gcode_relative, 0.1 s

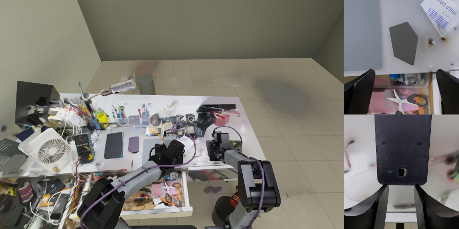R 378 -235 21, 58 1 -81, 1 -100 0, 35. L 339 28 111, 76 -2 -65, -2 -100 0, 84. Camera -88 14 886, 69 -1 -73, -3 -100 -1

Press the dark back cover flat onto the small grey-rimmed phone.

T1 G91 G1 X1.0 Y-0.2 Z-0.2 A0.0 B0.0 C0.0 S33.6
T2 G91 G1 X0.0 Y0.0 Z0.0 A0.0 B0.0 C0.0 S85.3
